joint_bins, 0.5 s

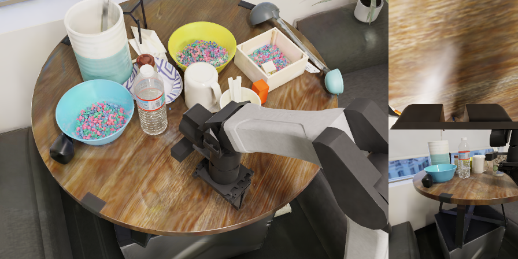R joints 18 106 67 -51 0 -2, 265 82 12, 0 0 -100, 34 -94 0, 3. Camera -1 324 792, 50 -27 -82, -47 -88 0

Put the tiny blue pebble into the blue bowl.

137 131 190 94 132 143 0
